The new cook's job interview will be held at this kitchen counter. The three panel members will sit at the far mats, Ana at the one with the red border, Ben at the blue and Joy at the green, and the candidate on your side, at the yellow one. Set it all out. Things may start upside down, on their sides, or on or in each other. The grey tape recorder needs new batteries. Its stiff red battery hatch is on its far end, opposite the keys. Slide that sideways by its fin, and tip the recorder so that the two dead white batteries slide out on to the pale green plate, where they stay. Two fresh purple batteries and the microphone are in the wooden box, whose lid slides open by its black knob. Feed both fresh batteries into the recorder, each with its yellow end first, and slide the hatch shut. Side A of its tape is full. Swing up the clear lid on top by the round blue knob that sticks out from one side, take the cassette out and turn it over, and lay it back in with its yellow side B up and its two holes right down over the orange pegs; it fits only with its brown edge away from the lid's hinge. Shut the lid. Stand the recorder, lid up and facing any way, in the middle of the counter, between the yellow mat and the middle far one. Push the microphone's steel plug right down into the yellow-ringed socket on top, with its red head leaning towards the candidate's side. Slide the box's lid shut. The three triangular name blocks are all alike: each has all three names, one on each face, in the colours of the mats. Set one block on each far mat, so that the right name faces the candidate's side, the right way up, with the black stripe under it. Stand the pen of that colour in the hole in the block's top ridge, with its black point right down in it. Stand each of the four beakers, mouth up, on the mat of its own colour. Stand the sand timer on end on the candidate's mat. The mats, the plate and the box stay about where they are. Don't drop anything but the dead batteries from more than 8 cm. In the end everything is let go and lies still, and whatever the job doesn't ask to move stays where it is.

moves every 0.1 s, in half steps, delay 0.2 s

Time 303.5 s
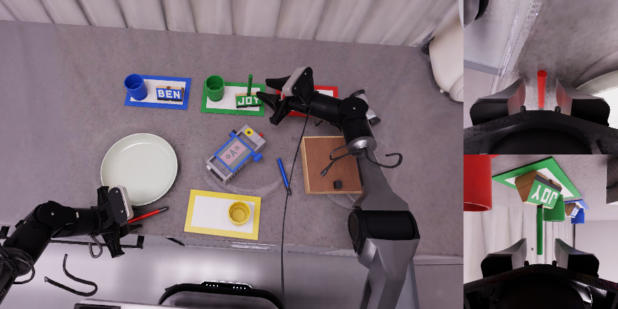C570 R521664358421533552445500416039 L442690279547587517464501593029

L497500501500500500492
L498500499500500500492
L500500500500500500492
L500484496496500500492
L500470491494500499492
L500460496496500500492
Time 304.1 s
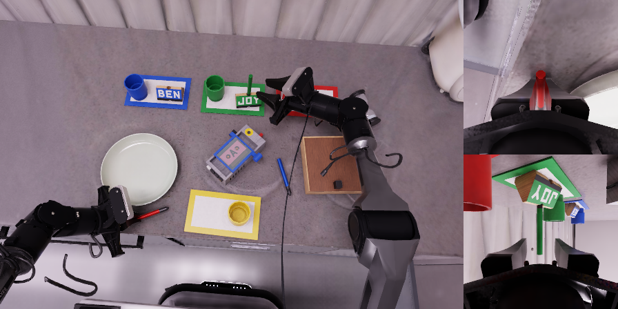C570 R521664358421533552445500416039 L442690279547587517465501594010

L498456504503500499492
L500466504
L501478503
L500484500
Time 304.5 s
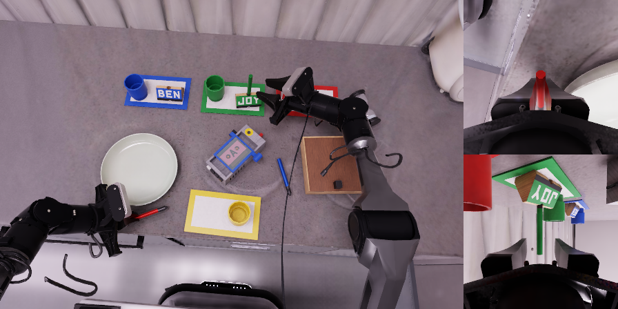C570 R521664358421533552445500416039 L442687279547587515465503594010

L500486500
L500486500
L499488502
L499490502
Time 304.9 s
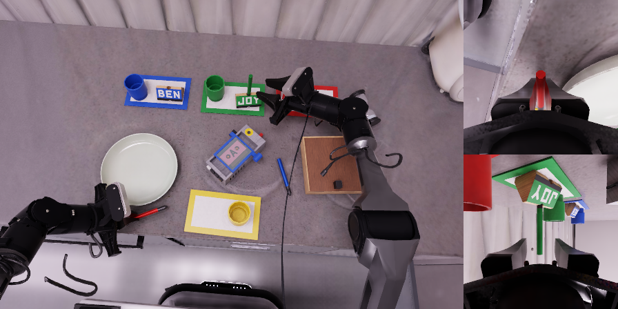C570 R521664358421533552445500416039 L442686279547587515465503594010

L500494500
hold
hold
hold
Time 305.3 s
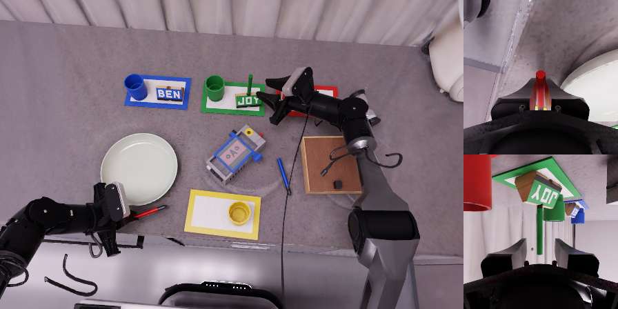C570 R521664358421533552445500416039 L442684279548587516465502594010

hold
R507508499498508490500 L507494494493492497492
R513514500497514483500 L518486486484484492492
R514512493497522470500 L529472485476476486492
R511510485496526461500 L541462488472472484492
R500500476501528456500 L547458498471470482492
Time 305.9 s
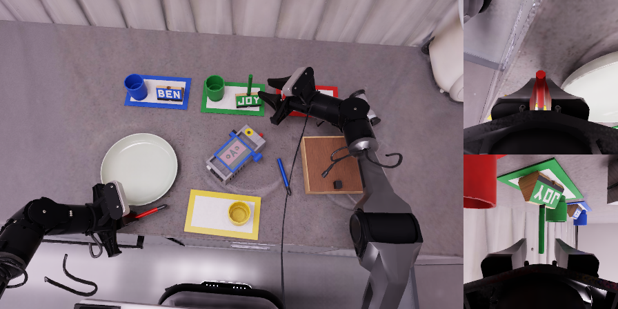C570 R523663358425537555442502419039 L443683278549586515460507591010

R492490470504528455500 L553456505470468479492
R489482466511530454500 L557456516469466476492
R491478467517530455500 L559458521467466476492
R488472465528528456500 L558460527467466476492
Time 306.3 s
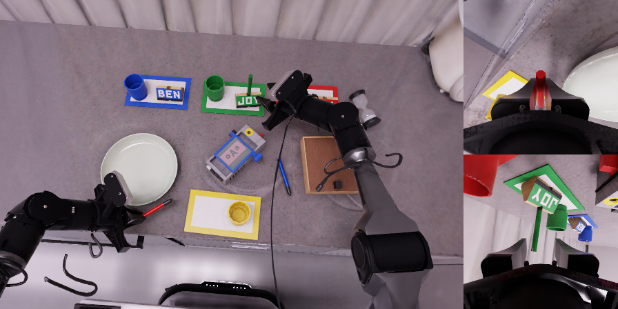C570 R521661352441551562435515425039 L450676278553584511447524581010

R485466466538526458500 L559462530467466476492
R480464462548518465500 L556464531469468476492
R475460459555508473500 L553466532469470476492
R481464475550502479500 L542472524478478481491
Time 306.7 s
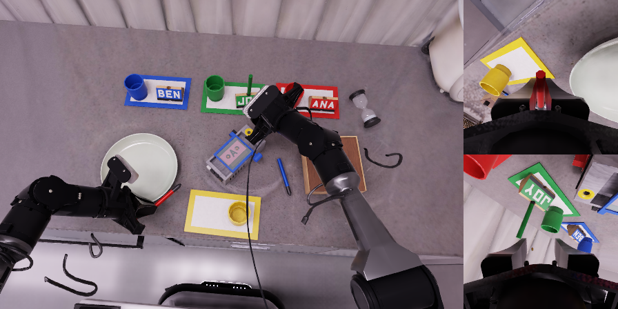C570 R515656342459556572433535434039 L458670283560579508436542564010

R488464474552502483500 L543470525478476481491
R489462464560502482500 L549466528475474477492
R493466472554500484500 L543470525478478481491
R478464467553492487500 L543468525478478481491
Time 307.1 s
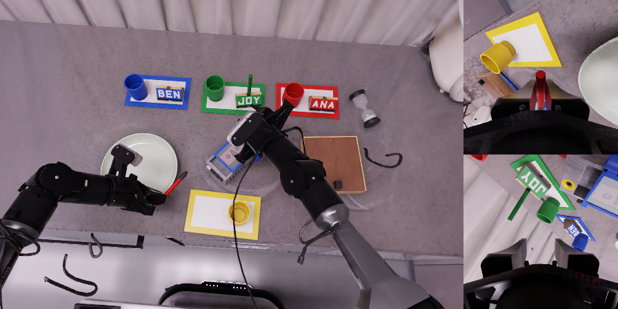C570 R510653332463546580436550442039 L463666287565575507432555548010

R469462459553486490500 L544466528478478481491
R467464462551484491500 L542468524481480480491
R461464457554474494500 L544464528479476479491
R459464452555464495500 L550458530475474477491
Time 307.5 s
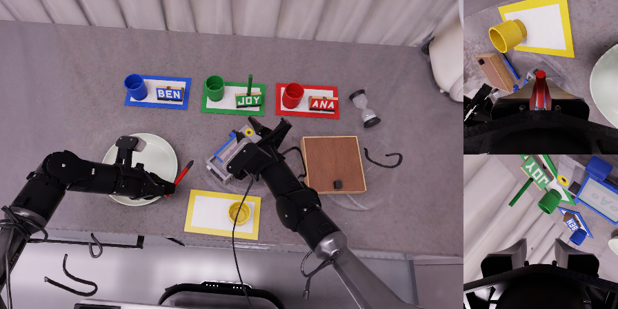C570 R508651323462534586440562449039 L469662292570571507431565531010

R459464445556456498500 L555452537473468474491
R460464444555448500500 L558450541471466473491
R469470448551446500500 L558448545471464473491
R476476449546444502500 L561446549471462473491
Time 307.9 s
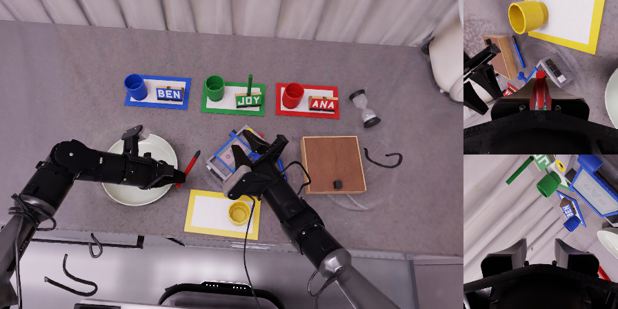C570 R506650315452521585449572454039 L475658297575566507434574511010

R481486456539452503500 L561444549472462471491
R485496462529458505500 L559444548472464471491
R481502471520466505500 L543452536482474478491
R482512478511474505500 L539456530485476480491
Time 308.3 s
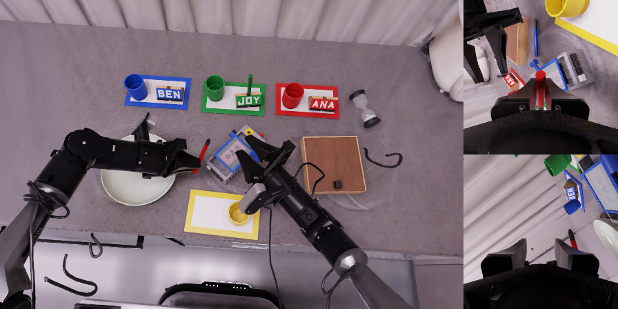C570 R508646311437507577459582459039 L484653303580559510442580484010

R481518484506478505500 L539456525489478481491
R484520486506480507500 L541454526489478481491
R482518487504480506500 L530458521494484484491
R476516484504480506500 L527460517496486485491
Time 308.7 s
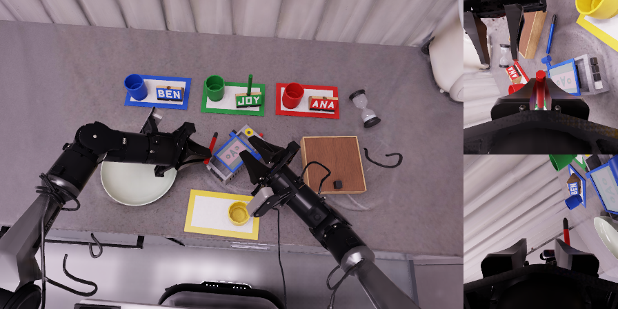C570 R509646310433504575461584461039 L489651307582556512450581468010

R473514483504480506500 L526462515498488486491
R473512483505482509500 L527462513500488487491
R473512483505482509500 L525462512500488487491
R473510483505482509500 L521462512502490487491
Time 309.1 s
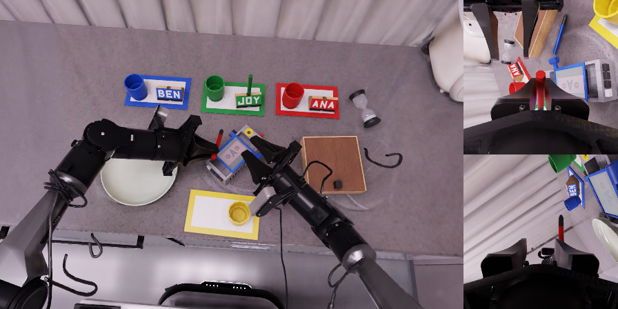C570 R510647310433504574462584461039 L493650309583554513454580461010

R477504483506484507500 L520462509502492487491
R483492485506488507500 L523462507503492488491
R488484488507492508500 L520464505505494489491
R493484492506494507500 L515464505505494489491
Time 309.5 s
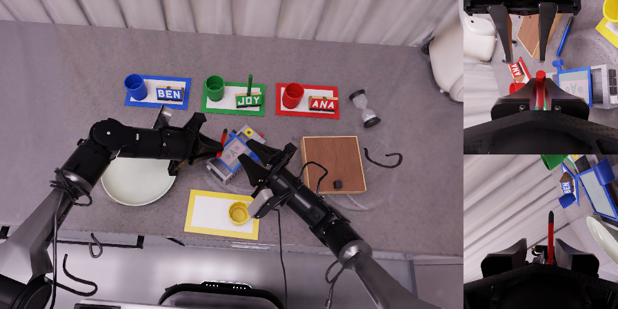C570 R508650310430505571464583459039 L495650310584553513457580457010

R495488496504496506500 L510464507507494490491
R499494497 L507462508507494490491
L507462508507494490491
L506462505506494492491
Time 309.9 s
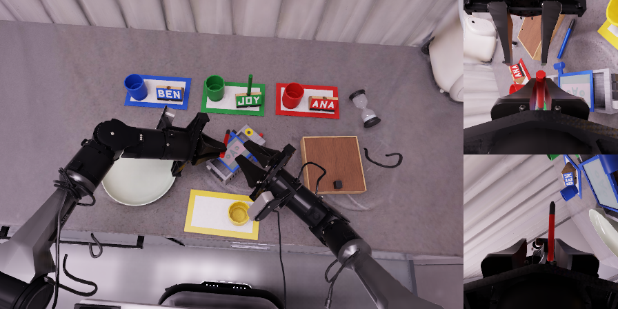C570 R507648308427500569462583459039 L497650310584552513458579457010

L505468504508496493491
L502474501506498496491
L500482500
L501490498
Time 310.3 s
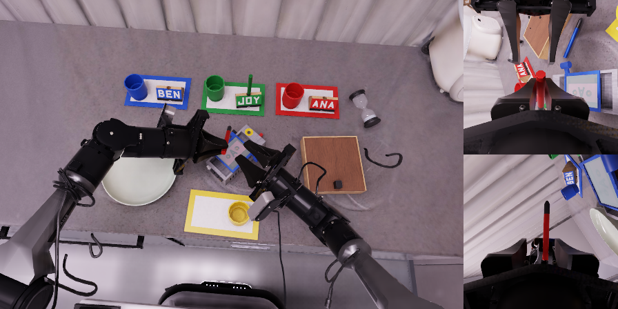C570 R507648308427500568462583460039 L498648311585550516461581457010

hold
hold
hold
hold
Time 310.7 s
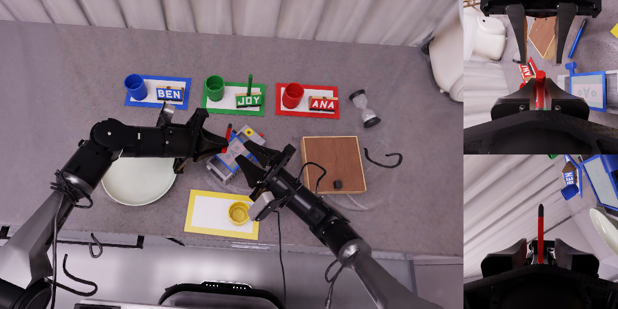C570 R507648308427500569462583459039 L498646310586549517462582458010

R491498509
R483498516500502500500
R475496524
R471494528
R476494522
R480494519
R481492517
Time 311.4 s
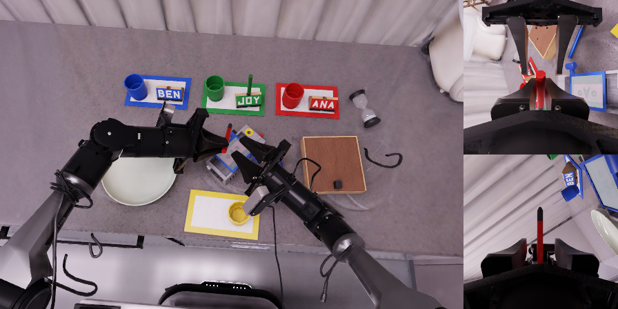C570 R504649311428500569461582459039 L498646310586549517462582458010

R481492517
R482490516
R483490516
R482490516
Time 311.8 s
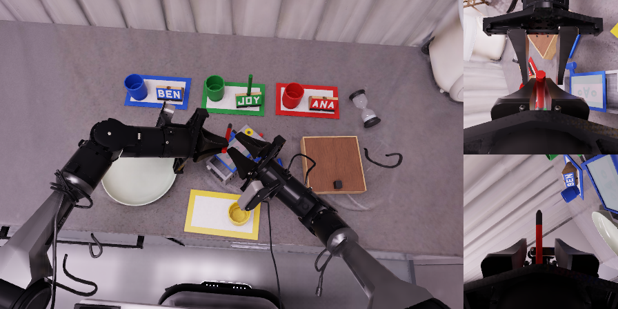C570 R502649314428501569461582458039 L498646310586549517461582458010

R482490514
R487490509
R490488506
R493486506
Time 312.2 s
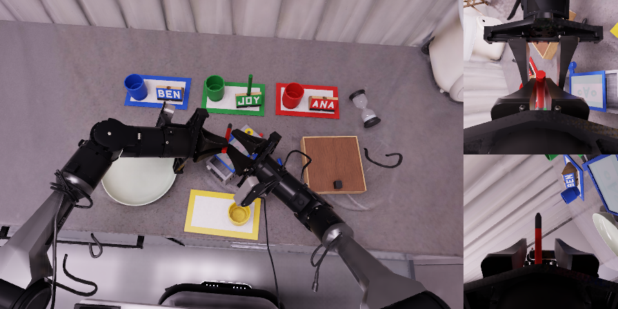C570 R500650316428501569461582458039 L498646310586549517461582458010

R494486504
R492486503
R493486501
R495488502
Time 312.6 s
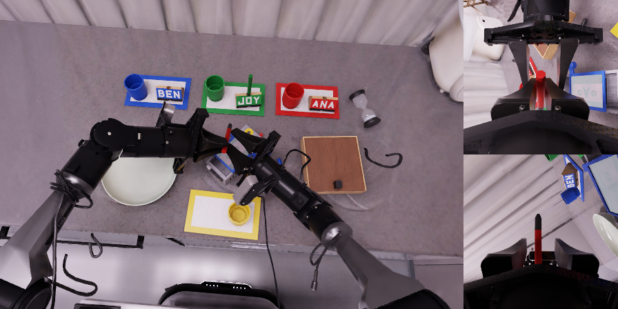C570 R500650316428501569461582458039 L498646310586549517461582458010

R497492501
R498494499502502501460
R498496499500502500460
R501496498500502500475
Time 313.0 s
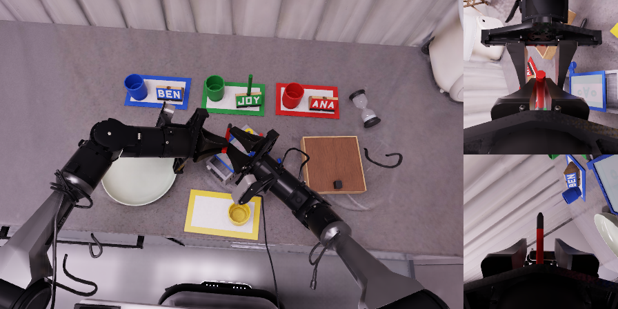C570 R499649317428501569462583459032 L498646310586549517461582458010

R501498498500500500491
R501498498500500500491
R501498498500500500491
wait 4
L500500500498498499527
L499500502498498499527
L500502500500500500520
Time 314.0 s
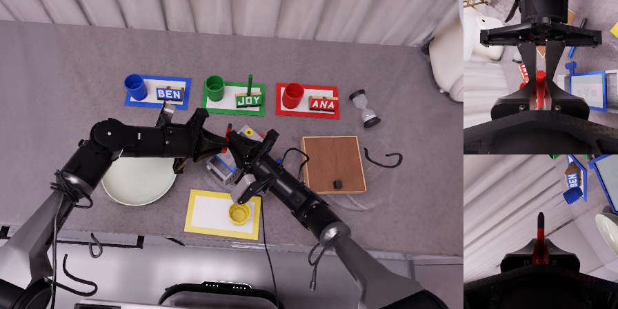C570 R499649317429501570461583459009 L498646310586549517461582458013

hold
hold
hold
hold
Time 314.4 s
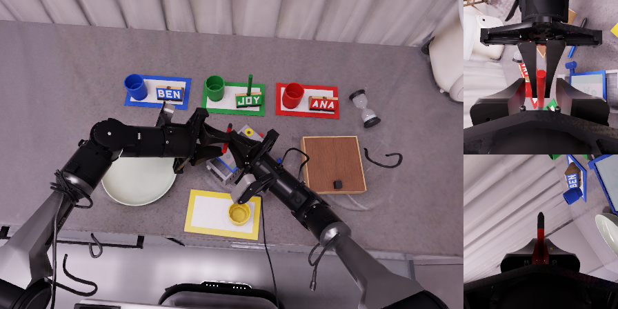C570 R499649317429501570461583459009 L498646311586549517461582458036

hold
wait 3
R511506510494510499491 L485496489496502500500
R523514522489520499491 L470490479496506500500
R536516532481532498491 L446482483496502503500
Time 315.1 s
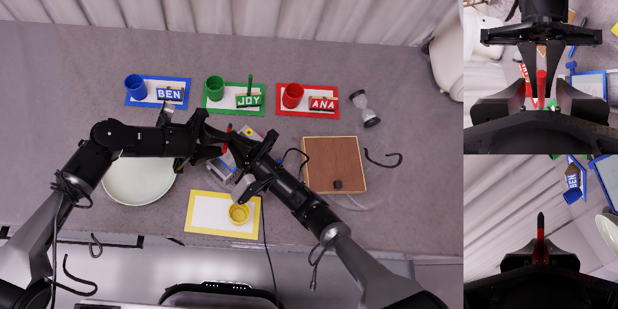C570 R499649317429501570461583459009 L498645311586549517461582459036

R546518539477538498491 L427480490498498508500
R546516537474540499491 L415488488506494520500
R545510537474540499491 L409500481510492531500
R529502527483528499491 L435508483507496528500
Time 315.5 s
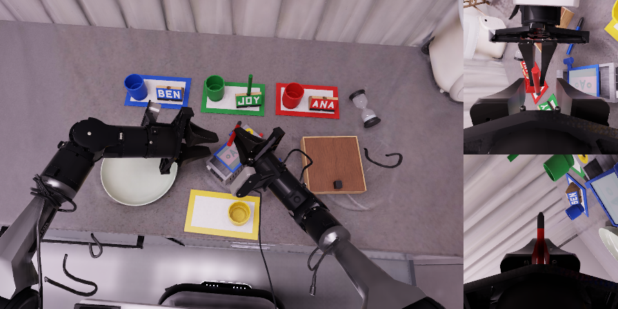C570 R504651321441509580455579459009 L490641309585550518461582459036

R526494525485524499491 L435514483507494528500
R524492525484522501491 L426518483508492530500
R522492524485520499491 L423520486508492530500
R525492527482518500491 L416520487509490533500
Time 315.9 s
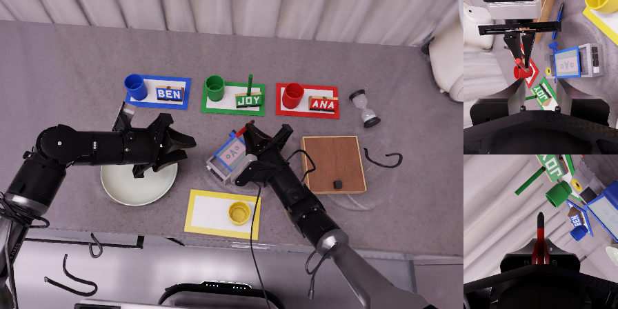C570 R510653325456519588448574458009 L479639305577559524450579464036

R527494528479516501491 L411524487511490534500
R523494526479514501491 L415526488509488533500
R534492531477512502491 L412526489511488534500
R547492540473512501491 L408528489511488536500
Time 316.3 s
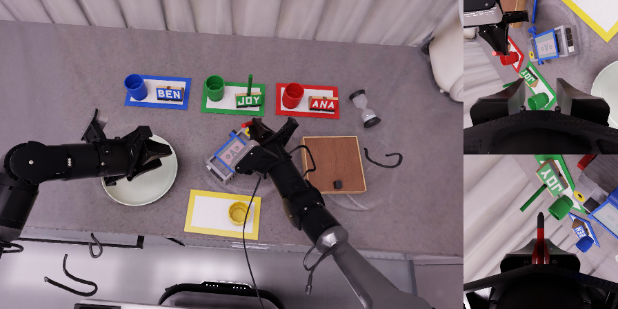C570 R514654328466529589442568455009 L466639301566568532440573468036

R551494542473512501491 L410528493510488536500
R559500543471512502491 L406530493511488536500
R562506547470512503491 L403530494512488539500
R563510545470512503491 L407530496511490536500
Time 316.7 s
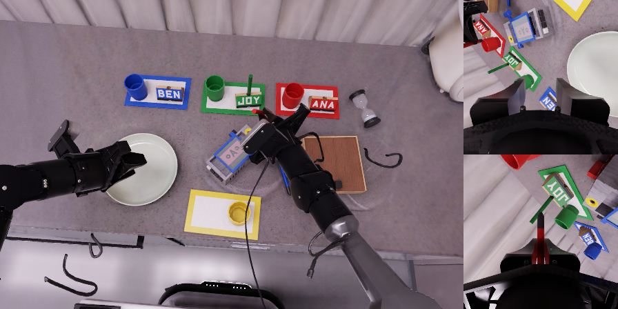C570 R521651334471540587437560451009 L454640297553574540431566470036

R561506544471506506491 L403528498512488539500
R560502546469502510491 L399528499512488539500
R554500541473498510491 L403526503512488539500
R558500541475494515491 L400524506514486540500
